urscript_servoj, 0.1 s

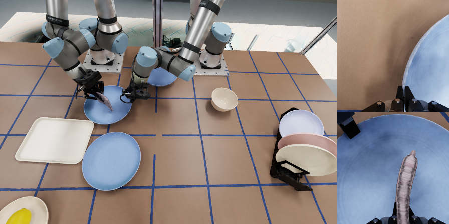R joints 63 -95 151 -147 -67 -87, 365 -294 48, 20 34 -92, 87 -50 0, 6. L joints -127 -117 -117 -20 77 -51, 359 -140 37, 7 -36 -93, 20 -91 36, 4. Camera 813 17 707, -50 6 -87, 2 100 6
servoj([1.0998, -1.6659, 2.6269, -2.5692, -1.1728, -1.5208]) # right
rq_move(237) # right
servoj([-2.2163, -2.0349, -2.0379, -0.3442, 1.3372, -0.8930]) # left
rq_move(245) # left

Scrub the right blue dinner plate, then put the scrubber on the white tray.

servoj([1.1333, -1.6008, 2.5694, -2.5909, -1.1749, -1.4845]) # right
rq_move(254) # right
rq_move(254) # left
